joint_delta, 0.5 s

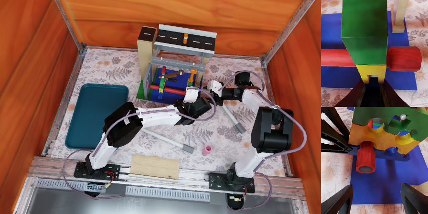R joints 1 103 66 -26 -55 -76, 393 -171 119, 26 82 -51, 96 -15 25, 56. L joints -61 122 90 -22 -44 -38, 361 -86 102, 81 -3 -59, -9 -99 -7, 18. Camera -135 19 940, 47 2 -88, 8 -100 2

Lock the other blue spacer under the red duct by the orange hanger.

R500500500500500500501 L507483484552511515482
